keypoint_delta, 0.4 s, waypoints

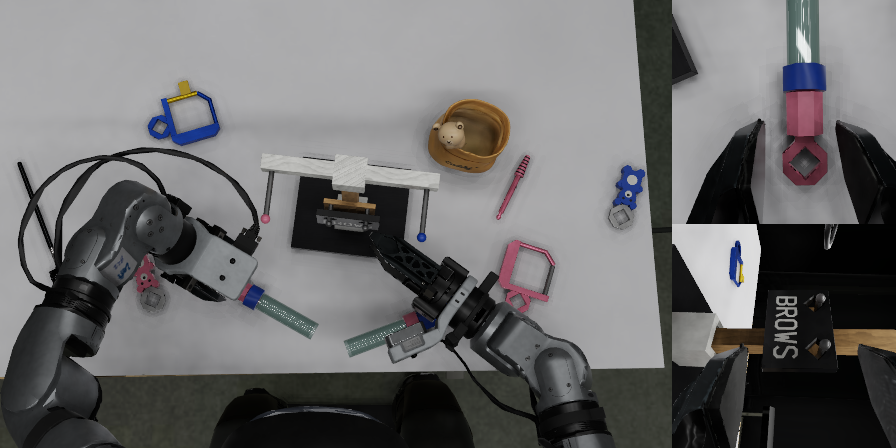R 46 915 147, -80 4 60, -4 -100 1, 61. L -121 996 122, 44 86 -26, -50 -1 -87, 40. Camera 1028, 0 98 18, 100 0 0

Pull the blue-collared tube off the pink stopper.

R500500500500504501500495500 L505515494496499494501500501
